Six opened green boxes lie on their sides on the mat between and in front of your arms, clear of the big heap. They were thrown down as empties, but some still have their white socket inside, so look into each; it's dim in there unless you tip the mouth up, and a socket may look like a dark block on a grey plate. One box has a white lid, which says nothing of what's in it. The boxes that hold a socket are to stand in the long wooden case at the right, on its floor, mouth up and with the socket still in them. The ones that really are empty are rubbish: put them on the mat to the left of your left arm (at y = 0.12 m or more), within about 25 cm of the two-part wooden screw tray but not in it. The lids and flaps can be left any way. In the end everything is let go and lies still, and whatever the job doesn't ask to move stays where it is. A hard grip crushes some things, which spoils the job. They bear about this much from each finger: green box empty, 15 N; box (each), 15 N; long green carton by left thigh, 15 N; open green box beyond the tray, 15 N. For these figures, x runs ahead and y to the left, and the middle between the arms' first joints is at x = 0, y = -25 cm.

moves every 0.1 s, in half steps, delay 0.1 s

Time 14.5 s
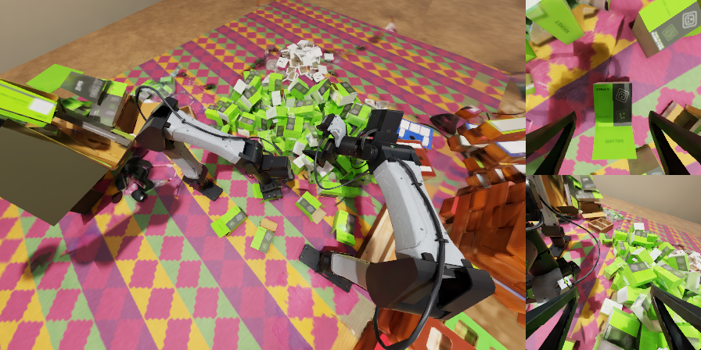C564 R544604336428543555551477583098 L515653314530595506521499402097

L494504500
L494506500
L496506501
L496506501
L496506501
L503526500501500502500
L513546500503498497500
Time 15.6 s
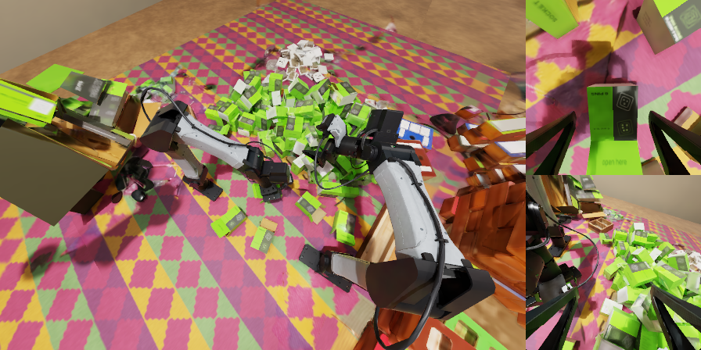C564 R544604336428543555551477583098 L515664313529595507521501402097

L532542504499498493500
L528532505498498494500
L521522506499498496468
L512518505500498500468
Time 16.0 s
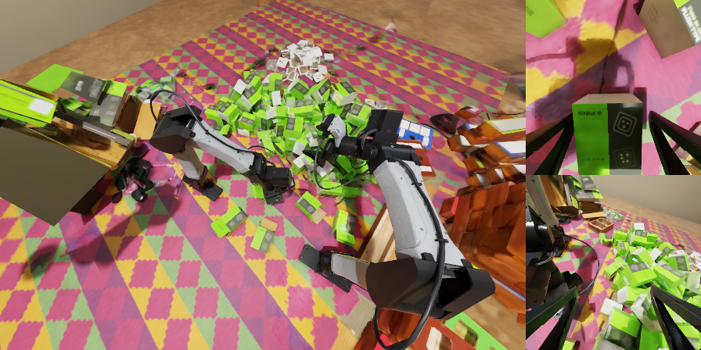C564 R544604336428543555551477583098 L519669313532594507522500402082

L505516503500500500484
L504516505
L503498503
L501480504
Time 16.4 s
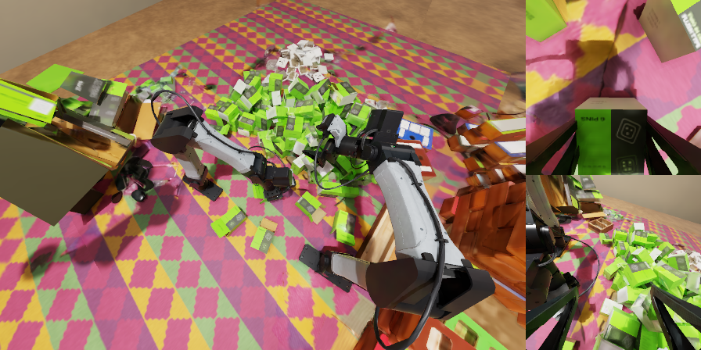C564 R544604336428543555551477583098 L520669313533594507522500402068

L494450521487478506500
L489424536471456509500
L478418555450422509500
L464432559435402510500
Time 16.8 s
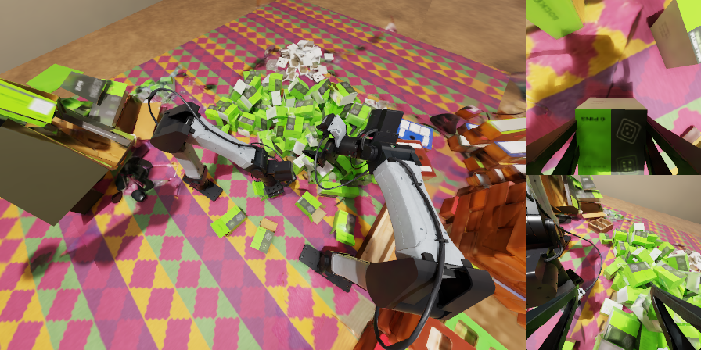C564 R544604336428543555551477583098 L520662320531595504539491408068

L446456554422388516500
L443470544416384519500
R477518501494502500500 L449464533412382517500
R456536501487506500500 L457458526412382514500
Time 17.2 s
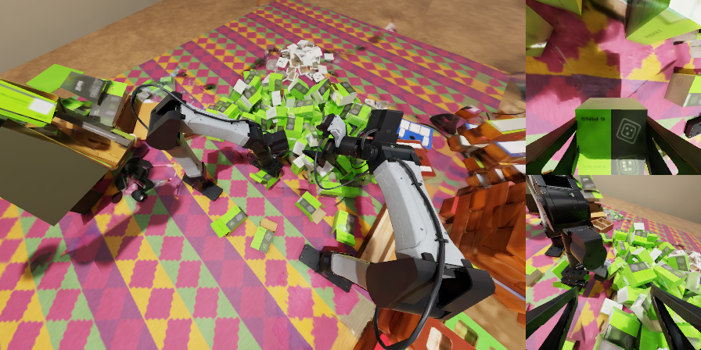C564 R544605336428543555551477583098 L512658333527595488584470454068

R428562498480516498500 L458452522409382514500
R411572500477526498500 L462450520408384512500
R409568501482536500500 L463446518405386512500
R411554507487544503500 L463444515403388512500
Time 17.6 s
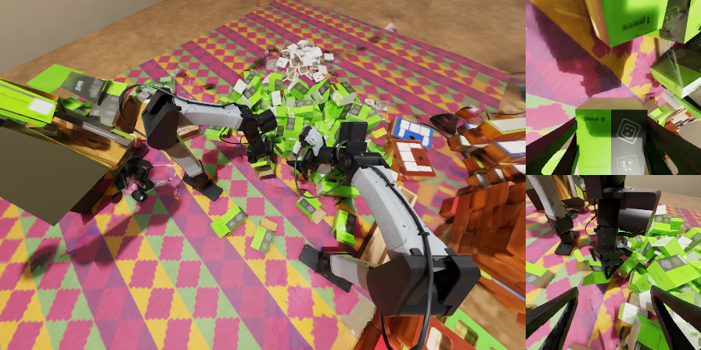C564 R527622331429553546551493586098 L506652342538588472592468524068

R432532516497546505500 L468450506410404508500
R447512521502546509500 L472454498419422506500
R481484530511540509500 L484464485441452505500
R500464534515532508500 L493472480460474502500
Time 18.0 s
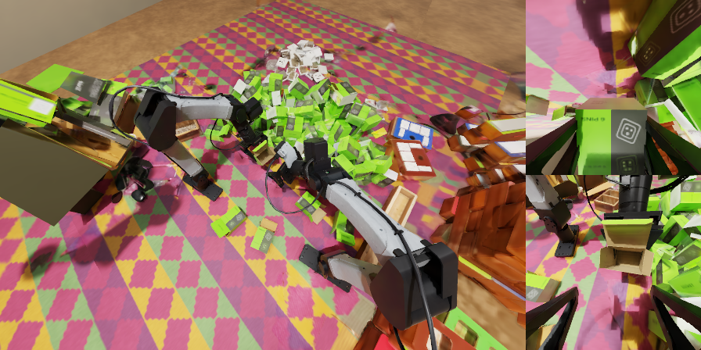C564 R514634327436559549561500580098 L502647347551578463571487569068

R513454534516524507500 L498480476474488501500
R510454528516516507500 L498482479482494500500
R510458521515512505500 L496484480484498500500
R507460518514510504500 L494486481486498499500
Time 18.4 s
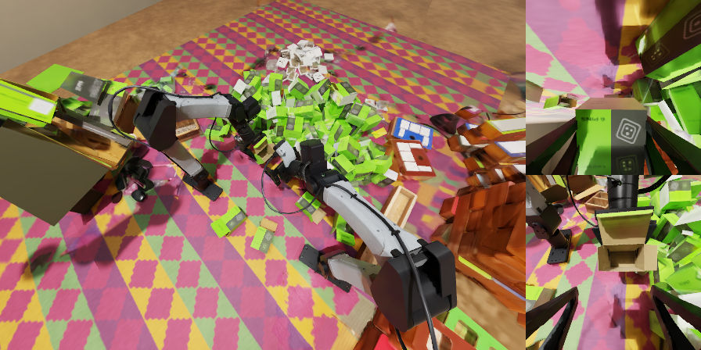C564 R515632330438556555566499575098 L502646346552576460568492573068

R506468513511508504500 L497488484490500498500
R505480509507504502500 L498490491494500500500
R502492506 L499494496
R503498503
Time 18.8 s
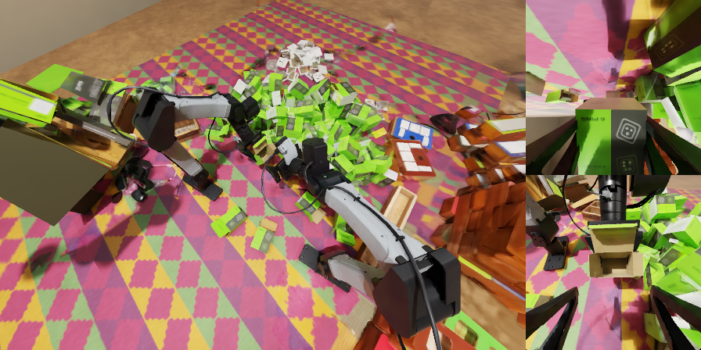C564 R516629331439553559568497573098 L501645344552573457568495573068

R501498502
L503500503
L504500505
L504500505
L503500503
L503500503
L503500503
L503500503
L503500503
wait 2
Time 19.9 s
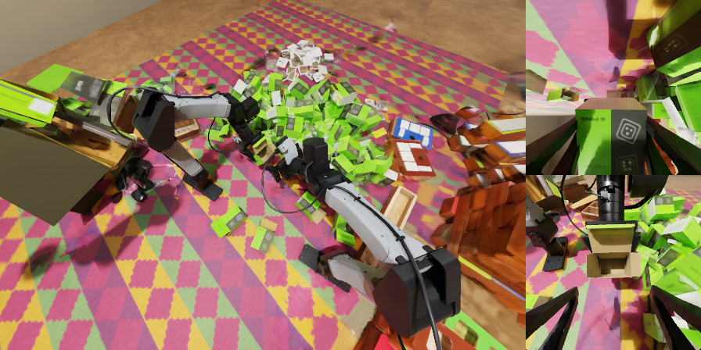C564 R516628332439552560569497573098 L501645344552573456568495573068

hold
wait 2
R529494497487514498500 L475498524516500497500
R557484496476526494500 L451494547532502494500
R609478481461548488500 L407490573556506497500
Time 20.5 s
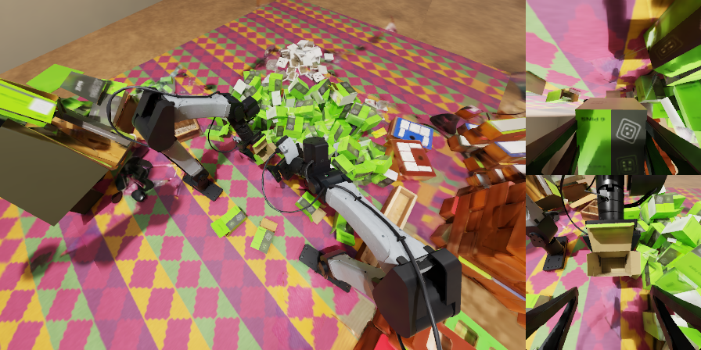C564 R519627332442556560571499570098 L500644347554574461567490574068

R648480461447564484500 L373490582572512502500
R670508432436572481500 L345504574578518515500
R675536409431574480500 L333518563577524526500
R667570387426572481500 L328532551572530541500
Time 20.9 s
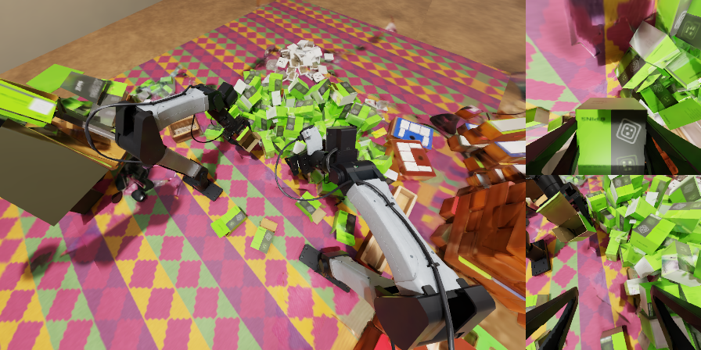C564 R543620328467570563590505543098 L480640363555583494565462566068

R662580376426570481500 L327538547567534551500
R650584370429566484500 L326546543559538560500
R641582367433562486500 L326550543553540568500
R626590361437558491500 L331560541541540573500
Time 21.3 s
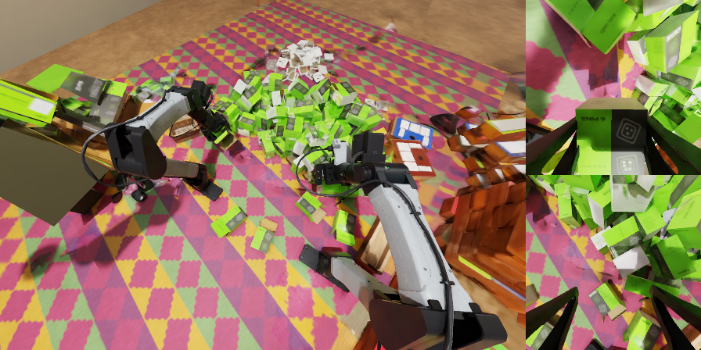C564 R568629312492589544600506506098 L454644372534592518579462548068

R611600353437556493500 L334566549534540574500
R591614344435552500500 L346574544525536570500
R577614343437550503500 L355582539519534565500
R553602361447540506500 L391584527513528552500
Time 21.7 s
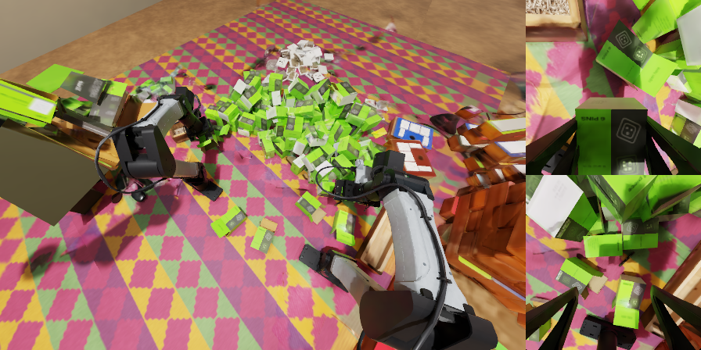C564 R584641294502597522597504478098 L433653376510596526591481535068

R532588381455530509500 L420578520509524542500
R511556423470514507500 L455564518510518528500
R500534453478504505500 L470552517508512519500
R492522472484496503500 L480538517509508513500
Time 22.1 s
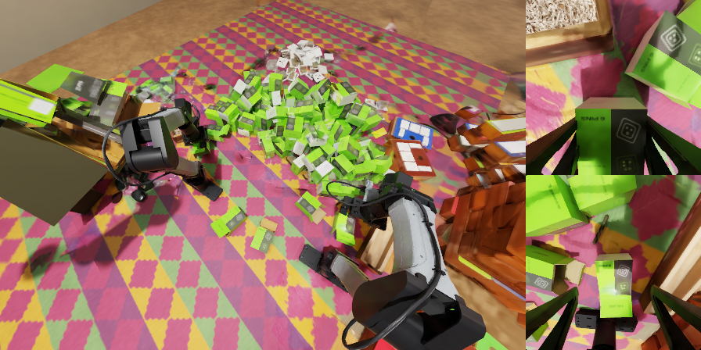C564 R591651280501600506591501459098 L423666377497596527597496526068

R489520475487496503500 L485528513508506509500
R489520475487496503500 L488518508506504508500
R489520475487496503500 L490512503502502506500
R490516479488498502500 L490510501501502504521
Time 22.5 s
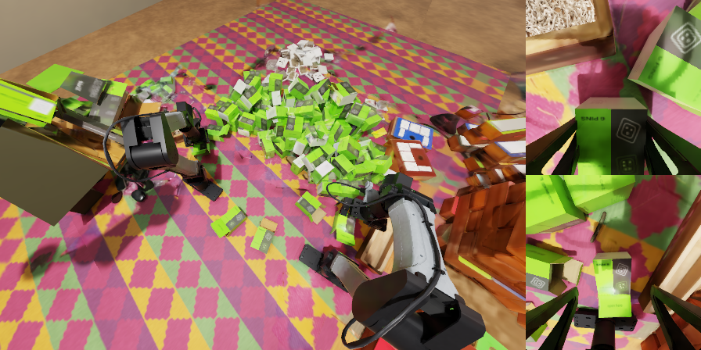C564 R591653279501600504591501459098 L422668379495595530597497524068

R493508485491498502500 L492510496500502506521
R495504491494498502500 L492508496500502506512
R498502494 L492508496
R499500496 L493508495
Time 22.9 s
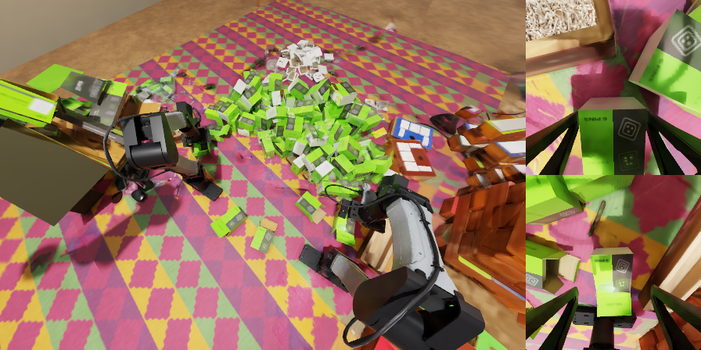C564 R590654277500600501592500461098 L421668380494595530597498524088

L496508495
L497504497
hold
hold
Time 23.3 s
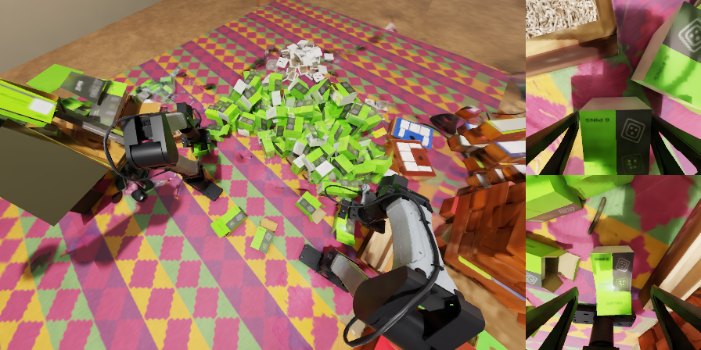C564 R590654277500600500592500461098 L421669379493595530597500523088

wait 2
R500522500 L502484493
R499544498504500499500 L504470489
R500566500 L512426474
R505574509509500498500 L521386466500502497500
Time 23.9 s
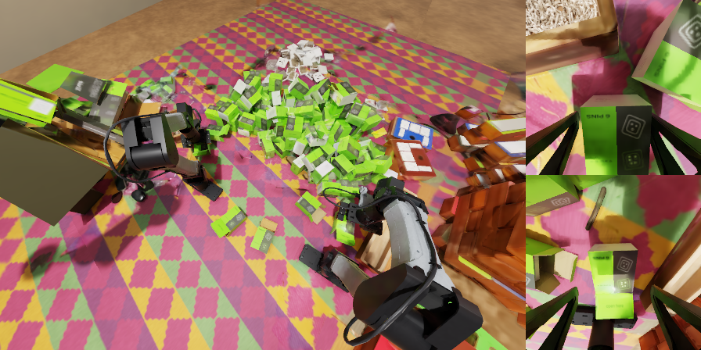C564 R588660274498600497592501461098 L421667377493595529597500523088

R512564521510500497500 L567380449498514491509
R516556525510502494500 L611402427488526486509
R516542525510502494500 L637444386473536481505
R514532522510502494500 L632464362468534480500
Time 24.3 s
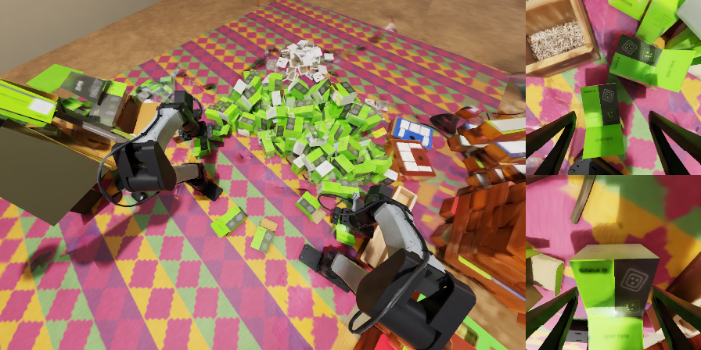C564 R588669274498600498592501462098 L435649372501594533600497507097

R512518521509502495468 L609468347465534483500
R510510518507502496468 L594468342464534486500
R507504515506502498483 L579472352464532491500
R506504510 L572476363463532497500
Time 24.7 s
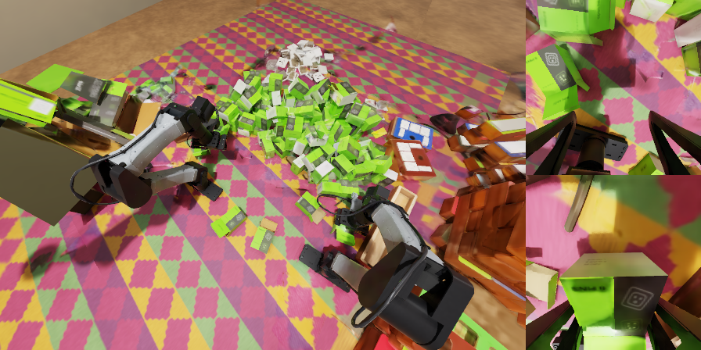C564 R589671275499600499592500462068 L452646354513597521598490482097

R506486510 L567482375464530504500
R506466510 L568482382465528509500
R505420512 L571490380470528515500
R503376513504498499500 L573494375473528518500
